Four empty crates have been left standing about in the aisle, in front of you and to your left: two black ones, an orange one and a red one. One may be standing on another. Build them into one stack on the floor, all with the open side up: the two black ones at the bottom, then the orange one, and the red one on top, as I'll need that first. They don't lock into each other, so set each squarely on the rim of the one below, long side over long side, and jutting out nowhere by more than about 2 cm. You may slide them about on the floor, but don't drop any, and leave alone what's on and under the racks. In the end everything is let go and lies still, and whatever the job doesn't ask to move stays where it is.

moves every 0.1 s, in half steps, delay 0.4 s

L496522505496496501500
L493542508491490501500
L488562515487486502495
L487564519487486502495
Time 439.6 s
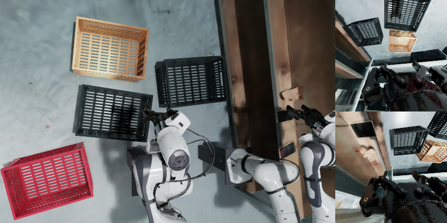C608 R745747246500588548400501498088e729705097 L569750246503588547400502502087e578704097

L486566516485486499493
L488566517485484499500
L488566515487484500500
L488566517487484500500
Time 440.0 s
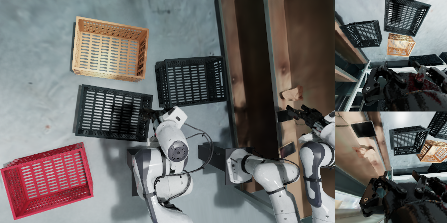C608 R745747246500588548400501498088e729705097 L567761247499592539400502493083e579698103

L486566514489484500500
L488566517489484500500
L488566517490484499500
L488566517490484499500
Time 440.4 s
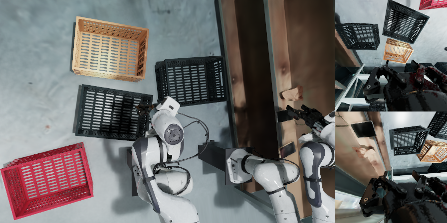C608 R745747246500588548400501498088e729705097 L565776250496596528402502481080e581689116

L488564517490482499500
L490566516492482497500
L488566515494482498500
L488568515494482498500
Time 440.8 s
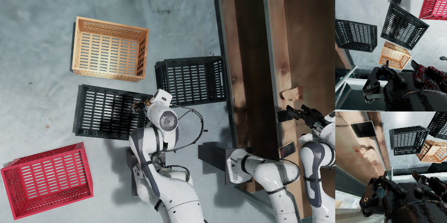C608 R745747246500588548400501498088e729705097 L562790253495598520405501469081e582682131

L490566516494480498500
L490566518496480499500
L488568515496480499500
L489568513496480499500
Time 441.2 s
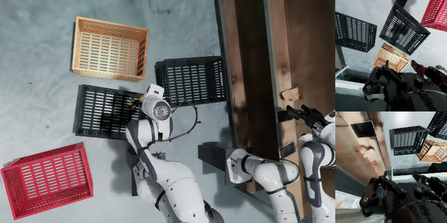C608 R745747246500588548400501498088e729705097 L560804255494599514410501456081e581678148

L490568516496482499500
L490566516496482499500
L490566516498480499500
L490566516499480497500
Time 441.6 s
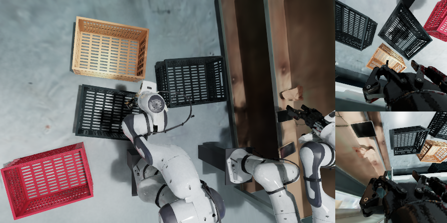C608 R745747246500588548400501498088e729705097 L558818257494599509418500443081e579678165

L491568514499480497500
L488570515499480497500
L490568516498480499500
L491568514498480499500
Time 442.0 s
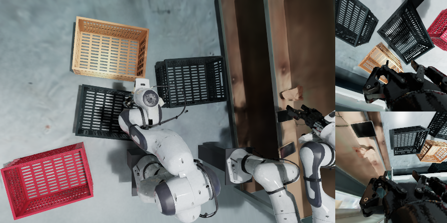C608 R745747246500588548400501498088e729705097 L556832260494600506427500431081e576682182

L492568516499480497500
L490568516499480497500
L490570516499480497500
L493568514499480497500
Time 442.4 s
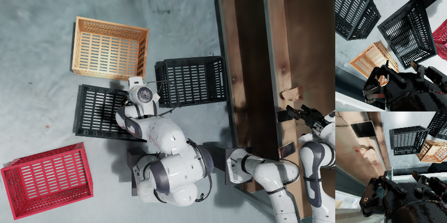C608 R745747246500588548400501498088e729705097 L553846262495600504439500421081e573689198

L493568514499480497500
L491568514499480497500
L492570516501480498500
L495570515501480498500
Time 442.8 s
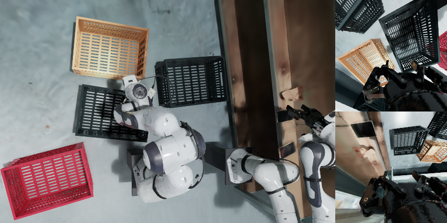C608 R745747246500588548400501498088e729705097 L551861264496600502452500412081e571699211

L493570514499480497500
L493564514499480496500
L494540511501488498500
L495532507501492498500
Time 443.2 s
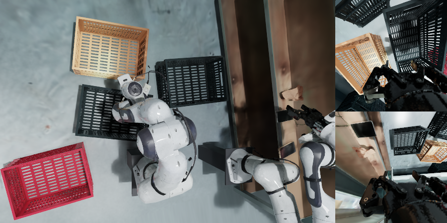C608 R745747246500588548400501498088e729705097 L549875267497600501466500406081e567711220

L500530506501490498500
L499538510501490498500
L497534508500492500500
L498516506
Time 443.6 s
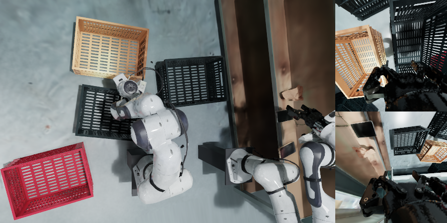C608 R745747246500588548400501498088e729705097 L548885268499600500476500403081e564721226

L501512503
L499514502500496500500
L497518501
L499518504501496498500
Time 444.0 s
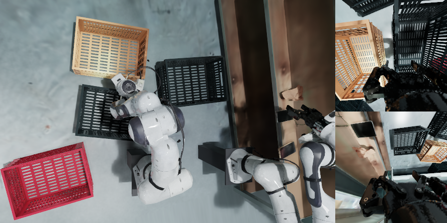C608 R745747246500588548400501498088e729705097 L547891270499600500482500402081e563726229

L499516502
L499516504501496498500
L501510504
L503504503
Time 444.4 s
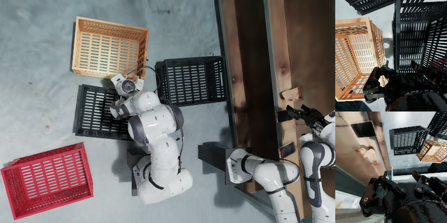C608 R745747246500588548400501498088e729705097 L547894270499600500484500401081e563728229

hold
hold
hold
L500520500
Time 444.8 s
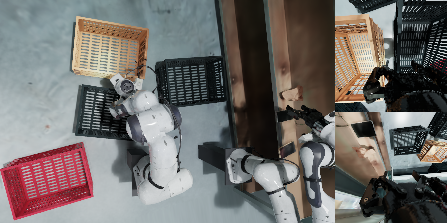C608 R745747246500588548400501498088e729705097 L547895270500600500486500401081e562730230

L498538499
L497560501500500500491
L497564501500500500491
L499538504500502500493
L499530504502502501481
L499530502500500500481
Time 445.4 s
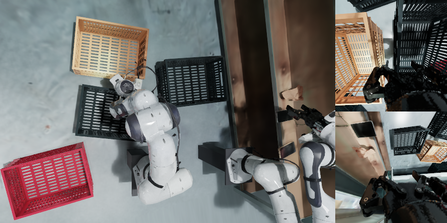C608 R745747246500588548400501498088e729705097 L546902269500600500486500401078e561735232

L500540500500500500483
L499530504500500500493
L499516504500500500488
L499514502500500500488
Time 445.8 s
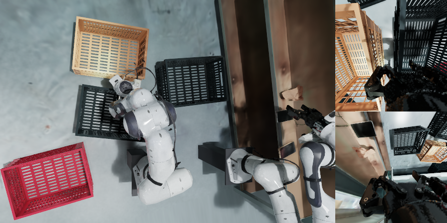C608 R745747246500588548400501498088e729705097 L546910269500600499485499401059e560743234

L500520500500500500491
L499520502
L499514502
L499512502500500500495
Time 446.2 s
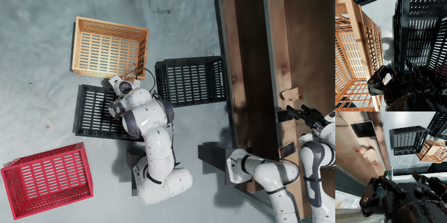C608 R745747246500588548400501498088e729705097 L546914270500600499486499401040e560748234

L499514502500500500495
L499512502500500500461
L499506502500500500465
L500502500500500500468
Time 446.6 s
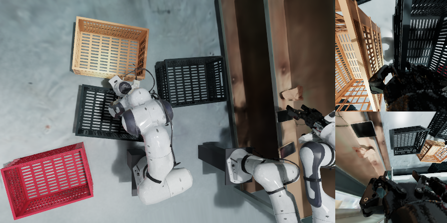C608 R745747246500588548400501498088e729705097 L546918269500600499486499401039e560751235

L500500500500500500477
L500502500500500500486
L500502500500500500486
L500502500500500500486
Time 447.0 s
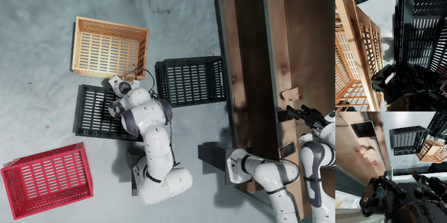C608 R745747246500588548400501498088e729705097 L546919270500600500486500401014e560752235

hold
L500486500
L500470500
L500442500
L501422503
L500418500
L503428492
L503448492
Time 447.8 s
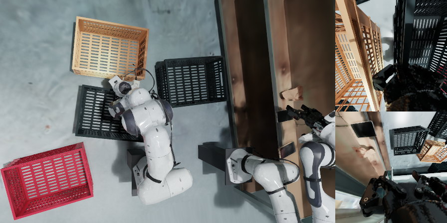C608 R745747246500588548400501498088e729705097 L546915270499600500486500401015e560748234

L501458498
L500474500
L499484497
L499490497
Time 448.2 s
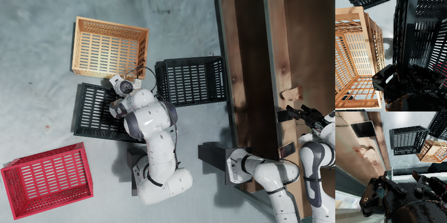C608 R745747246500588548400501498088e729705097 L546903270500600500486500401015e561738232

L499490497
L498490499
L498490499
L501490498
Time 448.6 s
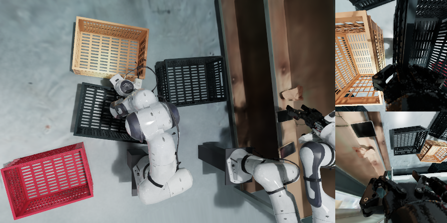C608 R745747246500588548400501498088e729705097 L546900270500600500486500401015e562734232

L501494498
hold
hold
hold
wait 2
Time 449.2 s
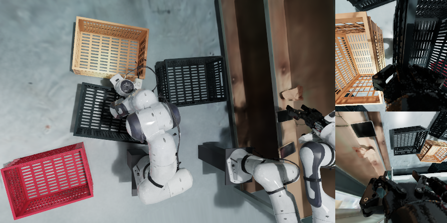C608 R745747246500588548400501498088e729705097 L546899270500600500486500401015e562733231

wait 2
L502480501
L501462503500498500490
L504430501
L504416499498496499490
L504402501
L504398506500494500490
